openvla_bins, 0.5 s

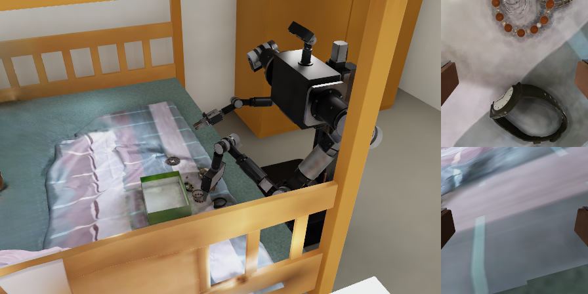R -147 -124 2373, -88 48 -4, -20 -28 94, 74. L -55 225 1875, -18 75 63, 47 -50 73, 74. Camera 1308, 0 -83 -56

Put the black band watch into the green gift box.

128 128 128 128 128 128 255 134 134 125 128 161 151 176
